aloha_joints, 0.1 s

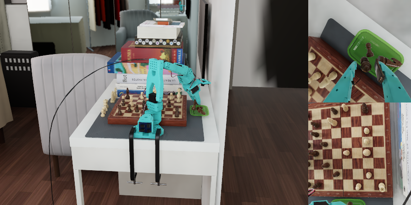R joints 37 5 18 40 -103, 203 -166 46, 39 -27 -88, -76 -63 -14, 22. Camera -1045 -149 492, 93 11 -34, 12 -99 -1
[0.642, 0.082, 0.313, 0.700, -1.796, 0.20]

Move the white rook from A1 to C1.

[0.629, 0.032, 0.276, 0.773, -1.799, 0.20]
